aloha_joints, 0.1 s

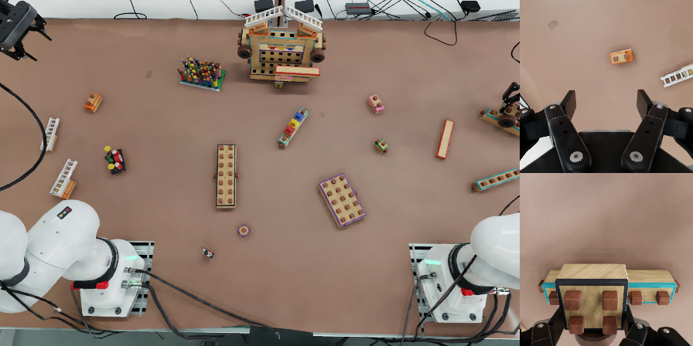R joints -26 44 -6 -84 5 103 -1, 514 -818 62, -35 21 -91, -52 -85 0, 64. L joints 57 7 -37 -110 -4 122 142, 582 707 308, 14 -8 -99, -85 50 -16, 70. Camera -49 58 1044, 33 1 -95, 1 -100 -1
[0.993, 0.123, -0.653, -1.921, -0.064, 2.123, 2.474, 0.79, -0.447, 0.768, -0.099, -1.461, 0.085, 1.805, -0.024, 0.72]

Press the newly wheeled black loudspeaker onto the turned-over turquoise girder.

[0.993, 0.123, -0.653, -1.921, -0.064, 2.123, 2.474, 0.79, -0.445, 0.699, -0.098, -1.600, 0.093, 1.939, -0.037, 0.27]
